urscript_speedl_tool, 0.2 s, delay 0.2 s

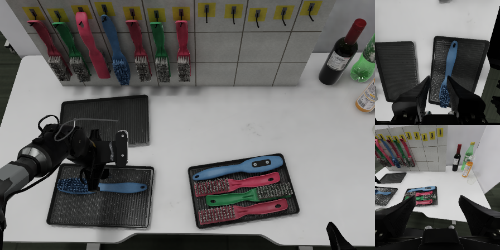R 285 595 99, -14 48 87, 99 10 10, 99. L -228 762 279, 10 99 11, 6 10 -99, 38. Camera 853, -3 89 46, 100 3 0

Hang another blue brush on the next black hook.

speedl(in_tool([0.000, 0.000, 0.000, 0.00, 0.00, 0.00]), a=5) # right
rq_move(0) # right
speedl(in_tool([-0.029, 0.028, 0.021, -0.12, -0.14, 0.15]), a=5) # left
rq_move(157) # left
